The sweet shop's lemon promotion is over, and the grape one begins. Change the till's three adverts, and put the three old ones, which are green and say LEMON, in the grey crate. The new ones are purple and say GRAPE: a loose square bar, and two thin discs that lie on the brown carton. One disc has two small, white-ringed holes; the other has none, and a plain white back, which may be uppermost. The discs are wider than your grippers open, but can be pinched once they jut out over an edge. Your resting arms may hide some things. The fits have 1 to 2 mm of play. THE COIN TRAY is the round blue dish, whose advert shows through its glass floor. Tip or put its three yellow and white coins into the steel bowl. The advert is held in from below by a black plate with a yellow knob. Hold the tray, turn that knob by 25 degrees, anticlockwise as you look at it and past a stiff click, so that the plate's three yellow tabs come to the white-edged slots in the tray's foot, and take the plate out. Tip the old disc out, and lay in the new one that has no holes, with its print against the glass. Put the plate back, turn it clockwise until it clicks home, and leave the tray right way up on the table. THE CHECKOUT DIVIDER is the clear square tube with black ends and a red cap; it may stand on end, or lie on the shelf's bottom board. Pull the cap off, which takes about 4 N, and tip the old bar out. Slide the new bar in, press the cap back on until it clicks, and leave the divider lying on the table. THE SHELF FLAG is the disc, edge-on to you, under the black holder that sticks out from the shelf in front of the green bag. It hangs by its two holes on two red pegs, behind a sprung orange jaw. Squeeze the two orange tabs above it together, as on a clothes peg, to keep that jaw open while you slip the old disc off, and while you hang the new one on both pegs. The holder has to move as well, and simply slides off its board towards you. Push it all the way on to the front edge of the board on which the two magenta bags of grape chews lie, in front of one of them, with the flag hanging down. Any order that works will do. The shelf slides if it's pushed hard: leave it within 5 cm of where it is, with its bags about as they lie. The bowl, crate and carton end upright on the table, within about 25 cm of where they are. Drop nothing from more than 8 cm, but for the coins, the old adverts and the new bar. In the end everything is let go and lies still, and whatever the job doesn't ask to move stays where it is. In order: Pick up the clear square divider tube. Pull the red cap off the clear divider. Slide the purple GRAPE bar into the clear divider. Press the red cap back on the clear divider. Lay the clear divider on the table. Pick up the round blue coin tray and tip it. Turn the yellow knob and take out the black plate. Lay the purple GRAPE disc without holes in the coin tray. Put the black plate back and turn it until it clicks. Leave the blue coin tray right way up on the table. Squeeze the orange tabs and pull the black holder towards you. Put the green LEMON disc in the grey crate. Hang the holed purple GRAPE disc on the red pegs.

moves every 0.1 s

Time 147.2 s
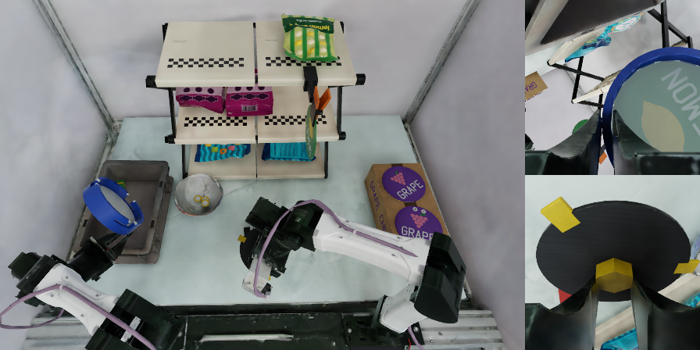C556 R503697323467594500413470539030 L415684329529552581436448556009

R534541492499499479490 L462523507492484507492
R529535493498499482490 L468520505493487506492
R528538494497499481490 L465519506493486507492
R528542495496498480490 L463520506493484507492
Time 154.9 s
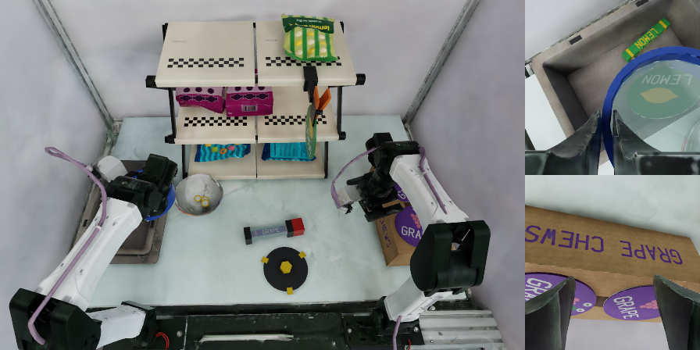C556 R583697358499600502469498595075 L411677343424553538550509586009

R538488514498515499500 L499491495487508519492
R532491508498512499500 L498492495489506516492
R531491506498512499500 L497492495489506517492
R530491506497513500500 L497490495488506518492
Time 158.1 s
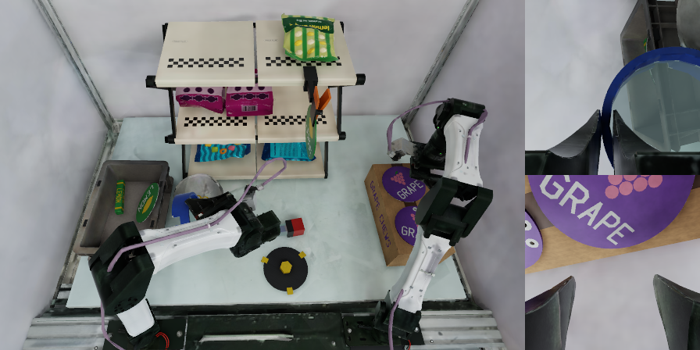C556 R623693376498600499522501597075 L456675346444520580514598486009

L528492495486514539492
L529493495486515539492
L530494494486515540492
L529495493486515540492
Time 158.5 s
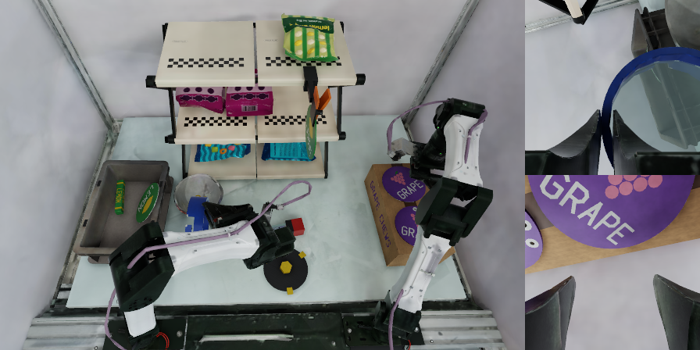C556 R623693376497600499522501597075 L465677345451519585492596474009

L532497492487514540492
L533500492486514540492
L533502491486514540492
L531503489485513541492
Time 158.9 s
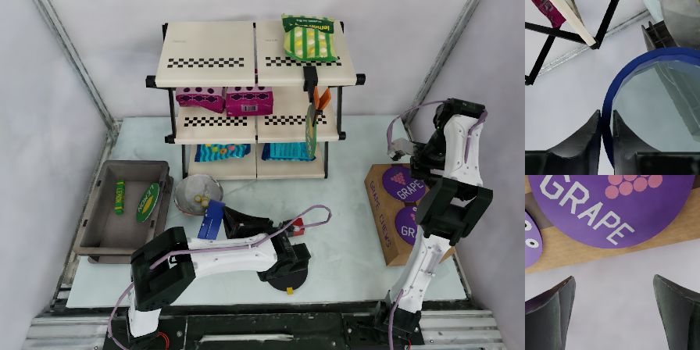C556 R623693376497600499522501597075 L479679342460519590464587466009

L532505489485513540492
L533509488484512540492
L529510488484512540492
L525510490486511537492
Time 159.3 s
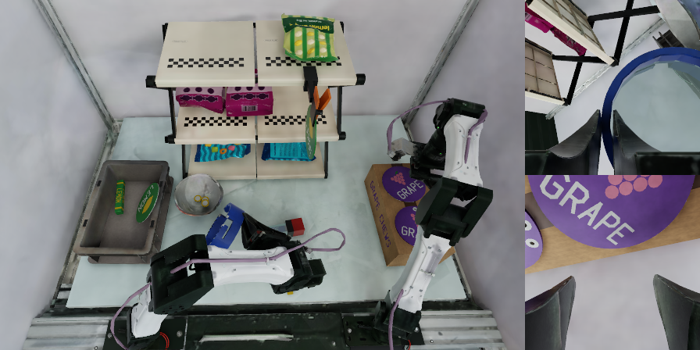C556 R623693376497600499522501597075 L491682339467522592442572462009

L520508492488509534492
L511505495491506528492
L509504496492505526492
L506504496493505525492
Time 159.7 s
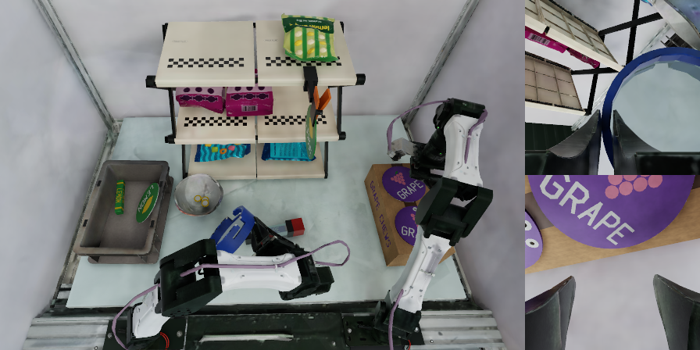C556 R623693376497600499522501597075 L496685337470525592431561461009

L506504496494505524492
L505504496494505523492
L504504496495505523492
L504503496495504522492
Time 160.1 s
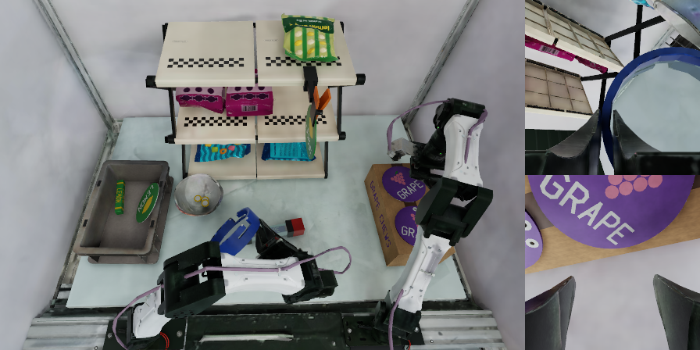C556 R623693376497600499522501597075 L500686337472527592426555462009

L504503496495504522492
L504503497496504521492
L499502497496504521492
L496501498497503519492
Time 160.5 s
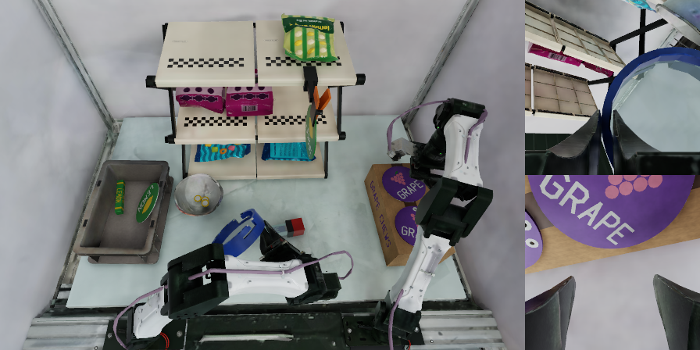C556 R623693377497600499522501597075 L502687336473528592422551462009

L495500499498502518492
L494500499498502517492
L494499499499502517492
L494499499499501516492
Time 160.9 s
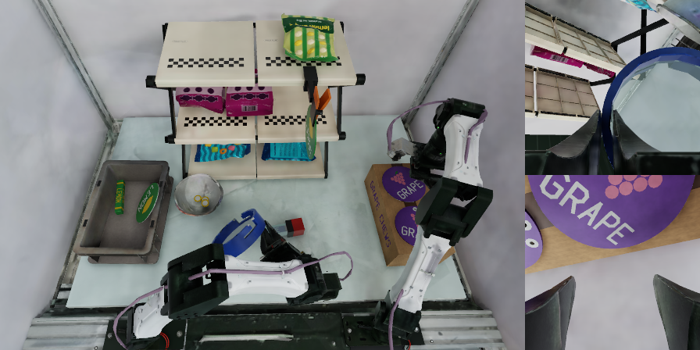C556 R623693377497600499522501597075 L502687336473528592421549462009

L493500499499501515492
L494499499499501514492
L494496499500501510492
L495495500500501507492
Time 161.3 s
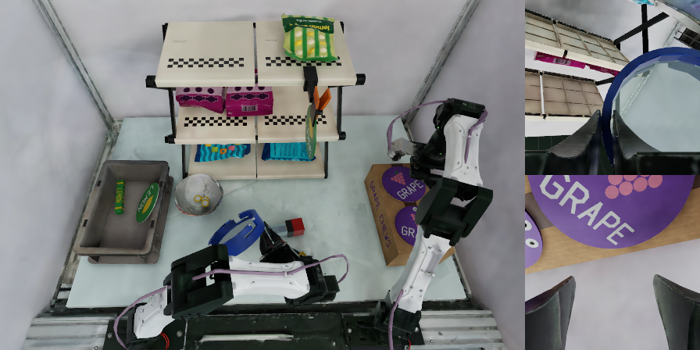C556 R623693377497600499522501597075 L502688336471527592417541462009

L496496500500501505492
L497497500501500503492
L498497500
L498498500
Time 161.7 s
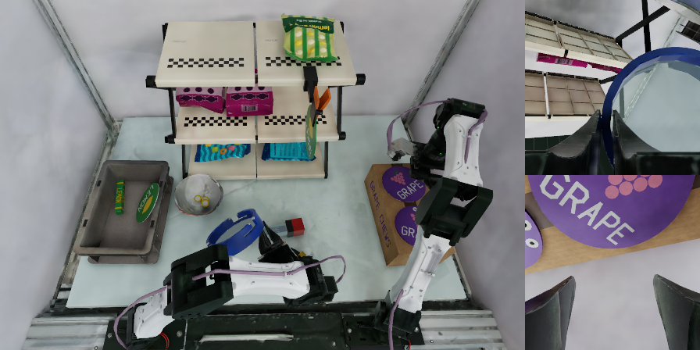C556 R623693377497600499522501597075 L501687335470527592415536462009

hold
hold
hold
hold
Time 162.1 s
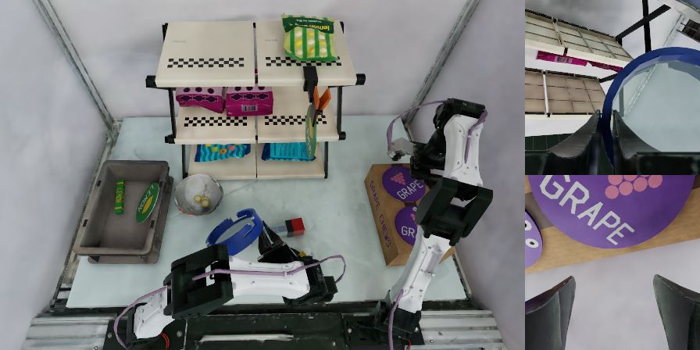C556 R623693377497600499522501597075 L501687335470526592415537462009

hold
hold
R501511500
R503522501501500499500
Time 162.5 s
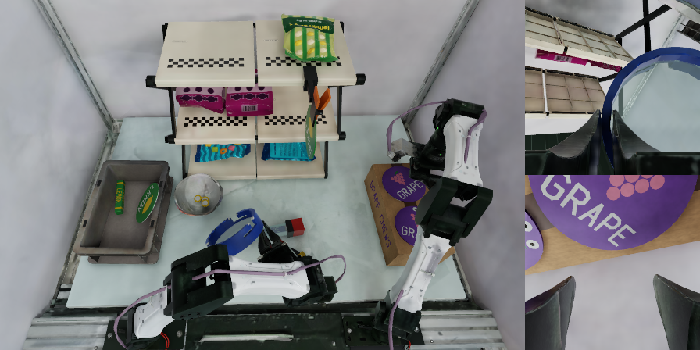C556 R623695376497600497522504597075 L501687335470526592416538462009

R504528501
R506522506505499497500
R508507511509499495500
R507509511508500496500
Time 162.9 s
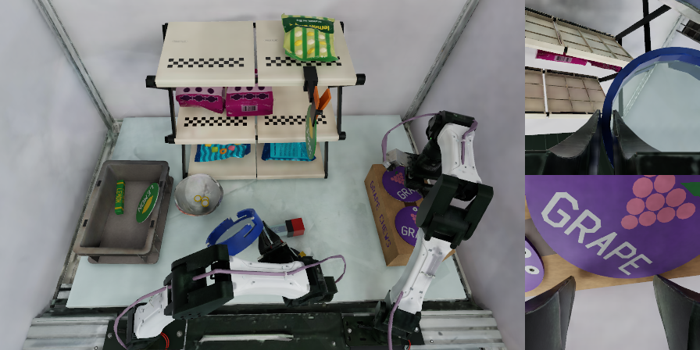C556 R622703374497600496522505597075 L501687335470526592415538462009

R507508511506500497500
R504505508504500498500
R504504507503500498500
R504504507503500499500
R497504509503500499500
R490504511503500499500
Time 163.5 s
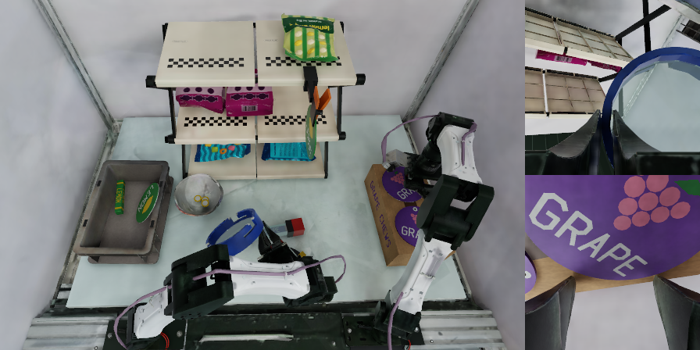C556 R623704375498600498522503598075 L501687335470526592415538462009

R483504512503500499500
R478504513
R472504514
R467504514
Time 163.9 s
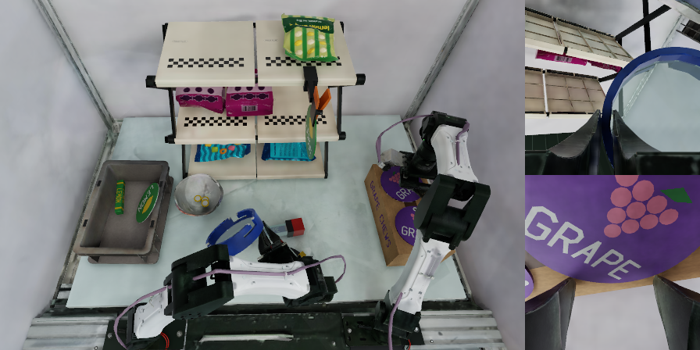C556 R620704377502600499522500598075 L501687335470526592415538462009

R465504511
R463504509501500503500
R462504509501501504500
R460504509501502505500
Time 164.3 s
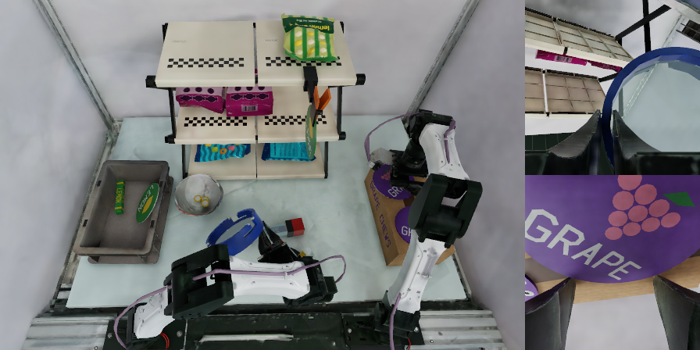C556 R614704379505600499520500598075 L501687335470526592415538462009

R466504507501502506500
R474504505501503506500
R483492502501503506500
R487481501501502506500
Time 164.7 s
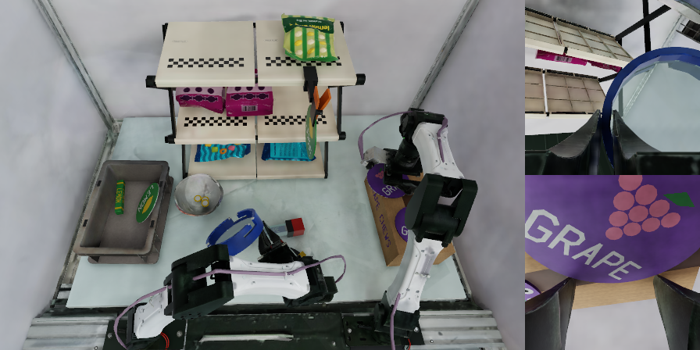C556 R610704380504600500520499598076 L501687336470526592415538462009

R483469496504503504460
R481460490507504500460
R473459477512507496467
R465451469519509492494
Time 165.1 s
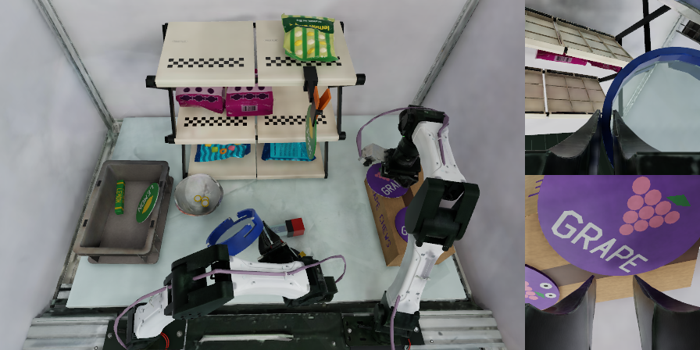C556 R605698376502600503522497597033 L501687336470526592416538462009

R465452474526511489500
R471458487531512487500
R479474499532513487500
R483488505531513487500
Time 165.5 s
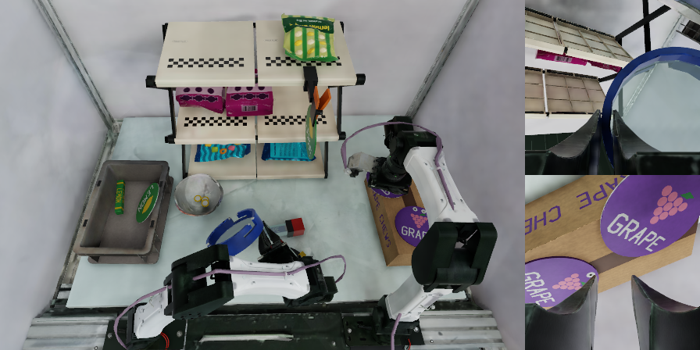C556 R593690366511596525525473593032 L501687336470526592416538462009

R485493511532513487500
R485491515534512487500
R486488518537512487500
R486487518538512487500
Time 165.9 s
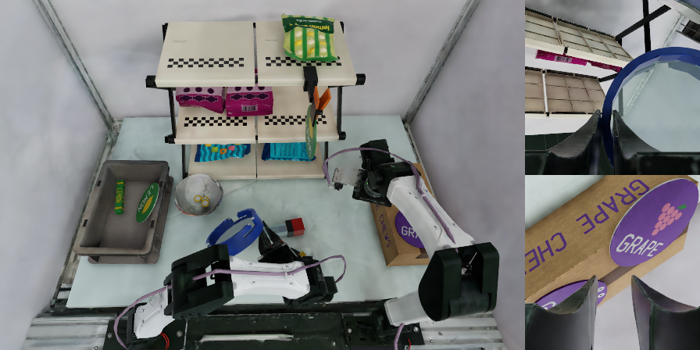C556 R587694365523587544524451584032 L501687336470526592415538462009

R486489518539513488500
R486489517539514488500
R488490517540515488500
R489489516540516489500
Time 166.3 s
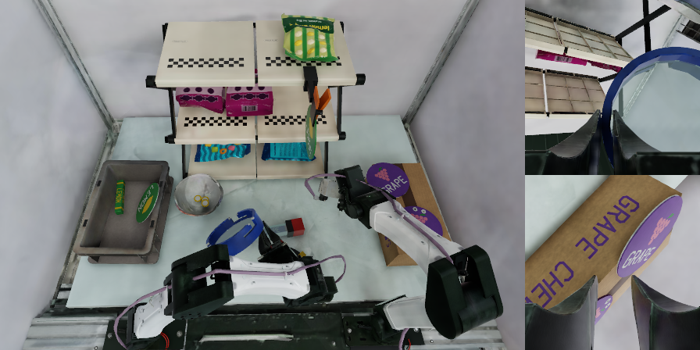C556 R580700365535570563518430569032 L501687336470526592415538462009

R491488516540517489500
R493489517538518489500
R497488515531517492500
R499488513529517493500
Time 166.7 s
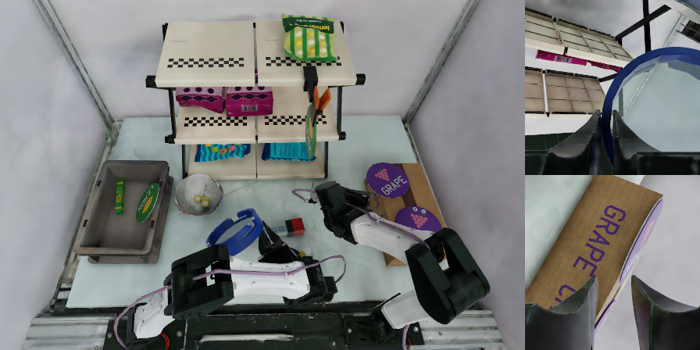C556 R577704368547549573513414549032 L501687336470526592415538462009

R500485512528516494500
R499487510527515494500
R499490506521513496500
R501488505520512496500
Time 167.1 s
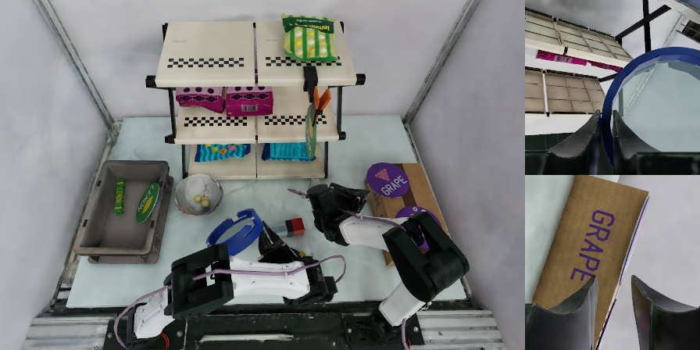C556 R577705371556535575512407534032 L501687336470526592415538462009

R501487506520513496500
R500490506520513495500
R500493506518513494500
R499489504516510496500
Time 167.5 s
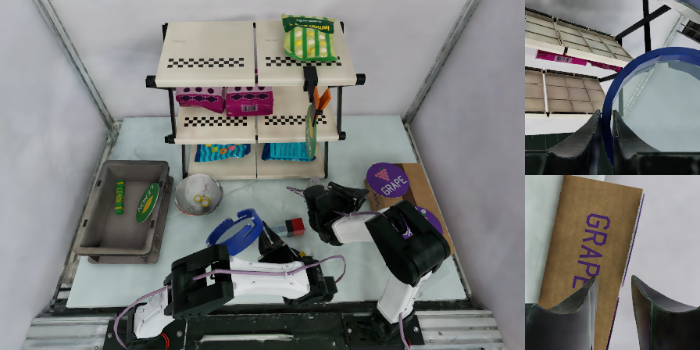C556 R577707373563524574509403524032 L501687336470526592415538462009

R499484502514508498500
R498482501512507500500
R498484500510506500500
R498487500508505500500
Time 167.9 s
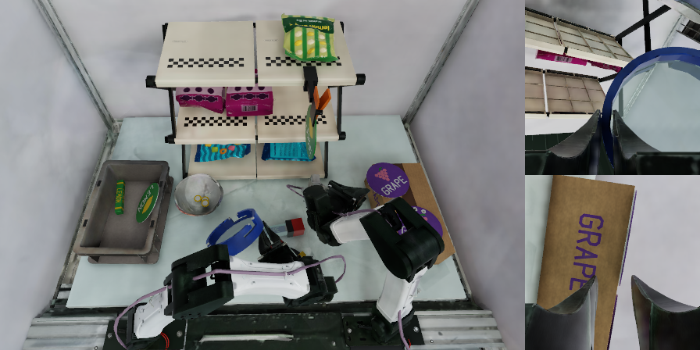C556 R578705373565520573508402519032 L501687336470526592415538462009

R497488500508504501500
R497490501507503501500
R498492502505502501500
R499495502503502501500
